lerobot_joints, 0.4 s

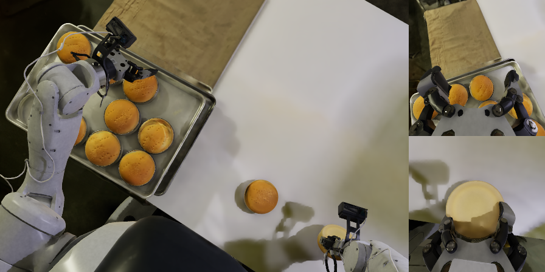R joints 38 -59 -101 -107 44 -1 6, 301 -393 25, 7 2 -100, 25 -97 0, 88. L joints 89 -75 -112 -118 57 -25 -64, 453 347 203, 79 -22 -57, -27 -96 0, 120. Camera 227 11 1155, 13 8 -99, 52 -85 0
{"right_j1.pos": 38.0, "right_j2.pos": -59.2, "right_j3.pos": -100.6, "right_j4.pos": -106.8, "right_j5.pos": 44.2, "right_j6.pos": -0.7, "right_j7.pos": 5.7, "right_grip.pos": 73, "left_j1.pos": 88.9, "left_j2.pos": -74.8, "left_j3.pos": -112.4, "left_j4.pos": -118.1, "left_j5.pos": 56.5, "left_j6.pos": -25.2, "left_j7.pos": -63.7, "left_grip.pos": 100}

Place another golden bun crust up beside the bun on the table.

{"right_j1.pos": 31.9, "right_j2.pos": -65.3, "right_j3.pos": -93.7, "right_j4.pos": -93.4, "right_j5.pos": 51.3, "right_j6.pos": -4.0, "right_j7.pos": 30.7, "right_grip.pos": 71, "left_j1.pos": 88.9, "left_j2.pos": -74.8, "left_j3.pos": -112.4, "left_j4.pos": -118.1, "left_j5.pos": 56.5, "left_j6.pos": -25.2, "left_j7.pos": -63.7, "left_grip.pos": 100}
